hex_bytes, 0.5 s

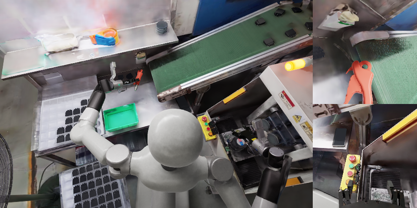R 493 981 344, -25 58 77, 95 -2 32, 69. L -153 1032 742, 72 46 52, 62 -76 -19, 21. Camera 1224, -1 88 47, 100 1 0

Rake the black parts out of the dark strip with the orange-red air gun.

80080080080080080000099656ECE9901B16395FFF
